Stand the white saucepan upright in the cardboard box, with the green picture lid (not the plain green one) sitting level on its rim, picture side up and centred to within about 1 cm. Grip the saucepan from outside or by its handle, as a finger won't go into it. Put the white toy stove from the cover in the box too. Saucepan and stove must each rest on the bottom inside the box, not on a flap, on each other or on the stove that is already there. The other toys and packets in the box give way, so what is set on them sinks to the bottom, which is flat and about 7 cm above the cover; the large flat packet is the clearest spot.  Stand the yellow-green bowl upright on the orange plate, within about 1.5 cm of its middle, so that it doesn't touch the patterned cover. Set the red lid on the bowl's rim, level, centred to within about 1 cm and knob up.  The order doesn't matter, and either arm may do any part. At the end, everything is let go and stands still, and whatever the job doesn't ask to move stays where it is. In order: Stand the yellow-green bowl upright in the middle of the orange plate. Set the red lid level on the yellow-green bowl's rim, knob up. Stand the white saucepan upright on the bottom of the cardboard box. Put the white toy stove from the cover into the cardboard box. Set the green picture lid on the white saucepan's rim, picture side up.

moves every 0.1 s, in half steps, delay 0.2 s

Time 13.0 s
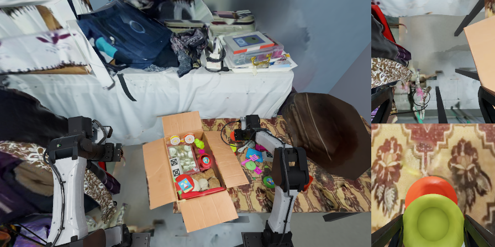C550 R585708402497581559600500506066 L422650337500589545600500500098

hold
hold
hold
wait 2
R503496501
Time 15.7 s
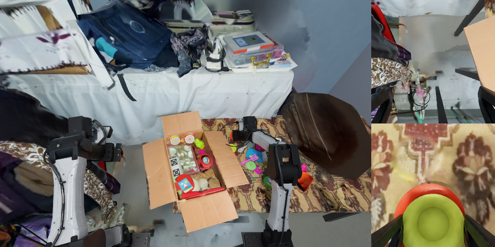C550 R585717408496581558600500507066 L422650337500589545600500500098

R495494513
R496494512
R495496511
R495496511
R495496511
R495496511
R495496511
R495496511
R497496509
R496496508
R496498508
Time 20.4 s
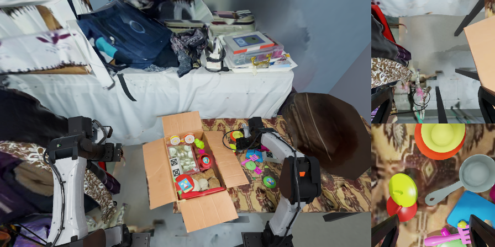C550 R584704378496594535600501508079 L422650337500589545600500500098

R494508487
R494508487
R494508487
R494504487
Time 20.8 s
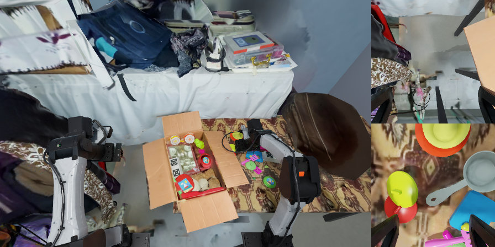C550 R583707377496594535600501509079 L422650337500589545600500500098

R495498489
R497494488
R497494488
R498496487
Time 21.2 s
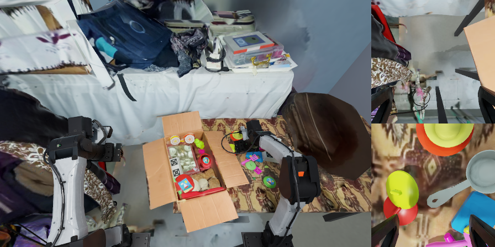C550 R582708377495593535600501509079 L422650337500589545600500500098

R497496485
R497496485
R497496485
R497496485
R497496485
R497496485
R497496485
R498494487
R500488493
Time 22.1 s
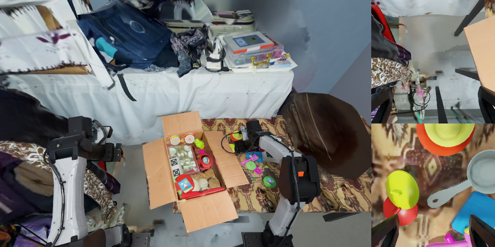C550 R582709376495594535600501509079 L422650337500589545600500500098

R502486499
R502490499
R502492499
R502492499
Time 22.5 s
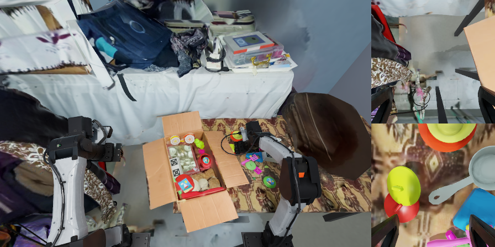C550 R582709375496594535600501510079 L422650337500589545600500500098

R502492499
R502492499
R502492499
R502492499
R502494499
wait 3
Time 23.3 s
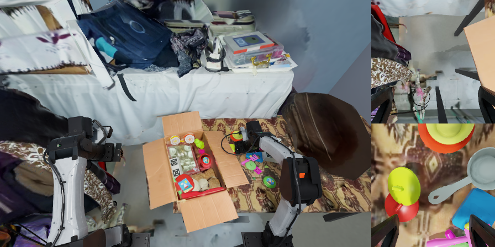C550 R582708376496593536600501510079 L422650337500589545600500500098

hold
R484516498497502499510
R470532498497504499510
R458546499497506499506
R461554500498508501500
R473556503498510501500
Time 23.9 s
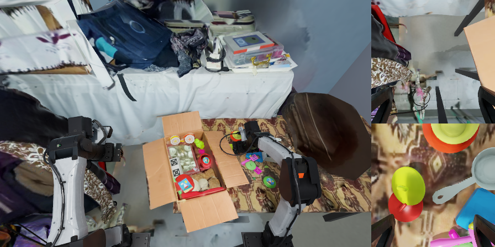C550 R579708375496593536599500510089 L422650337500589545600500500098

R489550505497510499500
R492546506497508499500
R491544504497506499500
R487546502496506501500
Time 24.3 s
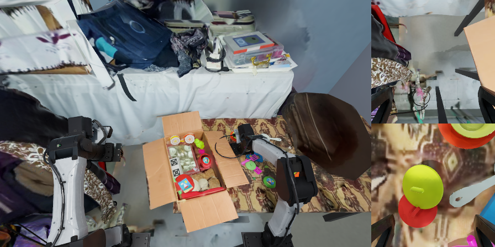C550 R574712375497593536600500508089 L422650337500589545600500500098

R486548500494506499500
R488546501494506499500
R490546499494504499500
R492544498496504501500
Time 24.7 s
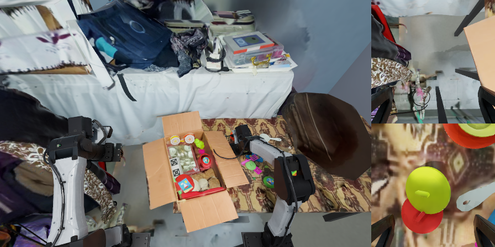C550 R572714375498593537600500507089 L422650337500589545600500500098

R496542498494504499500
R499536498494504499500
R500534500
R500532500
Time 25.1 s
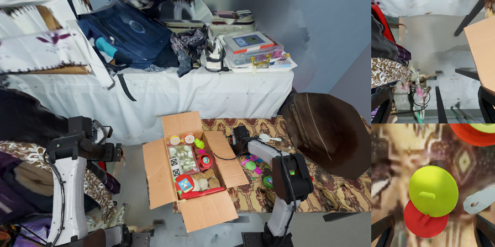C550 R571716375498593537600500506089 L422650337500589545600500500098

R500532500
R500530500
R500530500
R500530500
R500530500
R500530500
R500530500
R499526498
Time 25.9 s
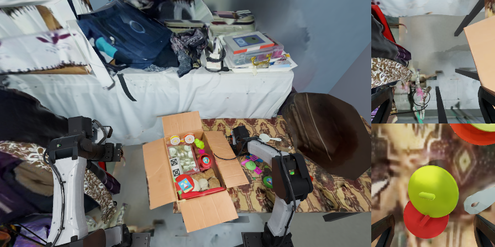C550 R571717375498593537600500505089 L422650337500589545600500500098

R499514498
hold
hold
hold
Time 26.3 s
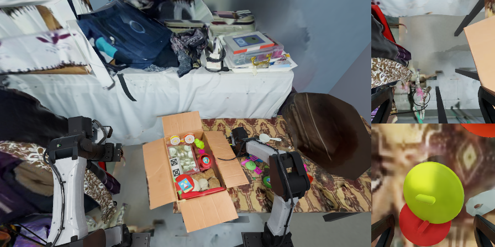C550 R571720375499594535600500505089 L422650337500589545600500500098

hold
R499506498
R497510499
R497510499
R497508499
R499506498
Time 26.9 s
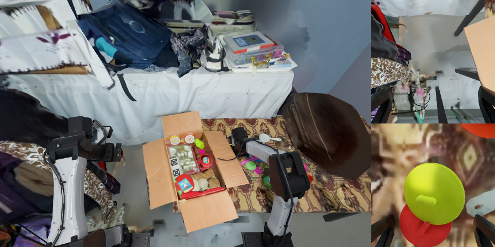C550 R571720375499594535600500504089 L422650337500589545600500500098

R501508497
R501508497
R501508497
R501508497
R501508497
R501506497
R499506496
R499506496
R499506496
R501506497
R501506497
R501506497
R501506497
R499506496
R501506497
R501506497
R499506496
R499506496
R501506497
R501506497
R501506497
R501506497
R501506497498500501462
R501506497498500501462
R502506496497500499480
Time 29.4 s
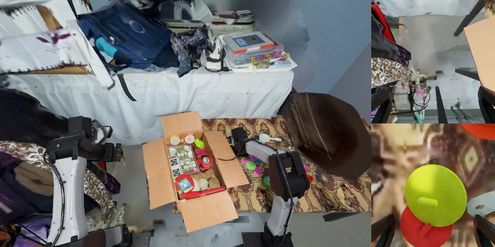C550 R570720376499593536600500504081 L422650337500589545600500500098

R503506493497500499494
R503506493497500499494
R503506493497500499494
R505498479497496499504
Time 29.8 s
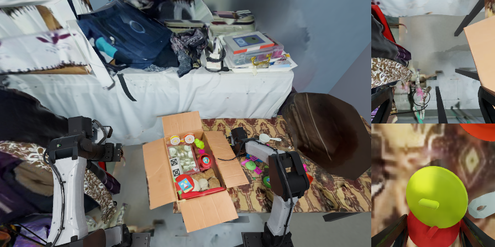C550 R570720376498593536600500504058 L422650337500589545600500500098

R510492464497492499500
R514484452497488499500
R517474443494484499500
R530458458494488499500
R542440476497490499500
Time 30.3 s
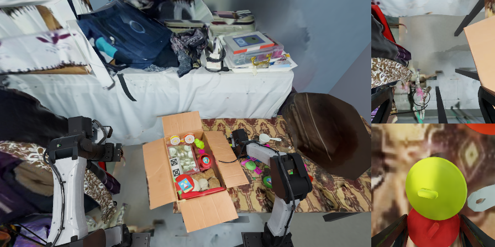C550 R571720373498593537600499506058 L422650337500589545600500500098

R557416502501500502500
R563392522507508503500
R547390555509508503500
R529402572509502503500
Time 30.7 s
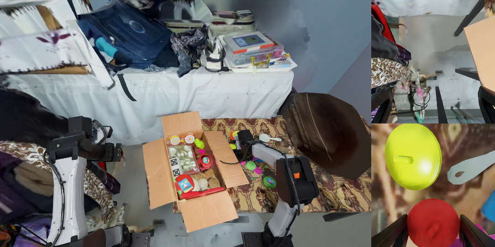C550 R578717368500595531600498507058 L422650337500589545600500500098

R518426577505498504500
R513460573
R514476568495498503500
R512474564
